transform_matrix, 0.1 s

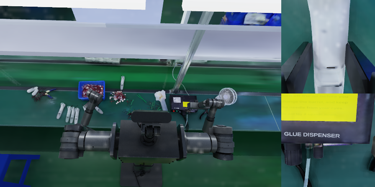R 376 -418 113, 30 0 -95, -2 -100 -1, 80. L 379 424 63, 7 9 -99, 77 -64 0, 26. Camera -174 49 1324, 49 -1 -87, 1 -100 2
right matrix: 0.952 -0.024 0.304 0.376 -0.026 -1.000 0.004 -0.418 0.304 -0.011 -0.953 0.113; gripper: 0.080
left matrix: 0.633 0.771 0.067 0.379 0.766 -0.637 0.087 0.424 0.109 -0.003 -0.994 0.063; gripper: 0.026

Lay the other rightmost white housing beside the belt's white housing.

right matrix: 0.952 -0.024 0.305 0.377 -0.026 -1.000 0.003 -0.415 0.305 -0.011 -0.952 0.113
left matrix: 0.638 0.767 0.069 0.385 0.762 -0.642 0.086 0.419 0.110 -0.002 -0.994 0.093; gripper: 0.000
